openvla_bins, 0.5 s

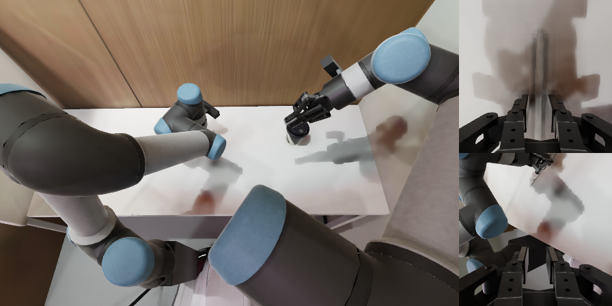R 175 -89 630, -68 43 59, 71 21 67, 20. L -118 -59 980, 3 45 89, 75 59 -32, 20. Camera 869, -2 -45 -89

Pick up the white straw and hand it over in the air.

128 128 128 128 128 128 62 128 128 126 128 128 128 60
